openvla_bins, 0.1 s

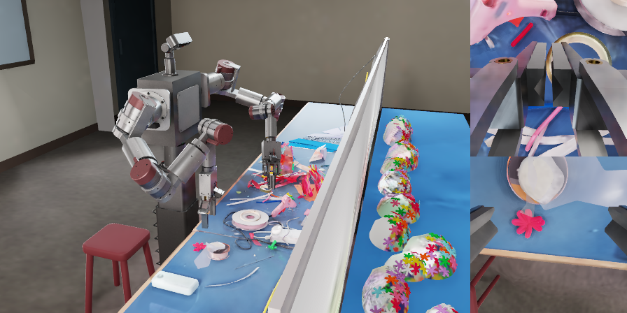R -92 233 1552, 0 94 35, -23 34 -91, 81. L 161 131 1936, -1 98 -19, -99 -4 -15, 4. Camera 888, 0 -94 -34

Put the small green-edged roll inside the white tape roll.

128 128 128 128 128 128 254 115 138 109 128 129 127 0
